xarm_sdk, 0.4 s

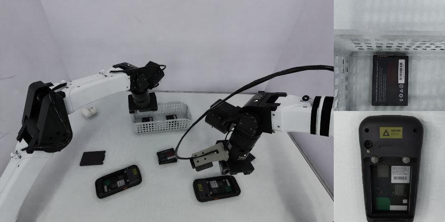R 194 -172 110, -3 8 -100, 98 18 -1, 0. L 468 102 111, 45 3 -89, 15 -99 5, 62. Camera -86 4 589, 76 0 -65, 2 -100 2
right.set_servo_cartesian([193.7, -171.8, 109.8, -179.3, -4.7, 100.4])
right.set_gripper_position(0)
left.set_servo_cartesian([468.4, 101.6, 111.5, 177.0, -26.9, 9.9])
left.set_gripper_position(559)

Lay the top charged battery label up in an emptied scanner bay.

right.set_servo_cartesian([193.7, -171.8, 109.9, -179.4, -4.8, 100.4])
left.set_servo_cartesian([416.8, 68.2, 159.3, 171.3, -30.3, 9.0])
left.set_gripper_position(547)
